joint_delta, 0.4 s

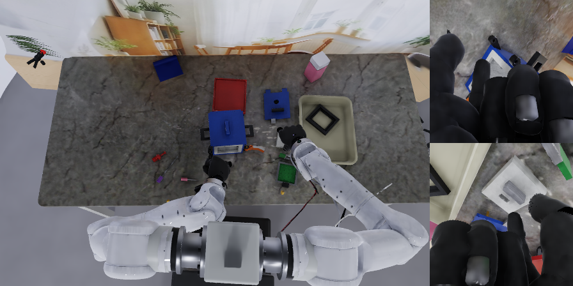R joints -72 -31 39 -107 -52 17 20, 435 -224 75, 1 23 -97, -100 4 0, 19, tips -7 -130 209, 0 -149 197, -25 -123 111, 3 -113 108, 6 -116 93. L joints 83 -57 -22 -125 117 23 -64, 288 51 99, 1 0 -100, 98 -18 1, 24, tips 17 138 196, 28 168 188, -4 137 98, 19 125 96, 23 129 78. Camera -14 32 1277, 34 2 -94, 4 -100 0

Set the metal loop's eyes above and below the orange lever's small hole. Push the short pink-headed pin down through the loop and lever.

R490484502472527555562503t500500500i500500500 L545596462488428580593504t500500500i500500500m500500500
